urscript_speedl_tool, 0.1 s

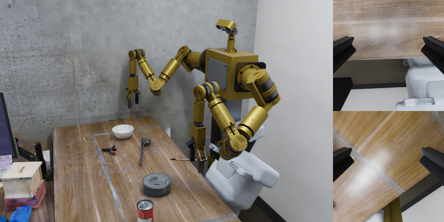R -239 746 2132, -2 100 0, 43 1 90, 91. L 141 761 1302, 0 100 3, -31 -3 95, 90. Camera 883, 0 34 94, 100 0 0

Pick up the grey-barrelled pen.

speedl(in_tool([0.000, 0.000, 0.000, 0.00, 0.00, 0.00]), a=5) # right
rq_move(0) # right
speedl(in_tool([-0.022, 0.367, 0.165, 0.09, -0.11, 0.42]), a=5) # left
rq_move(2) # left
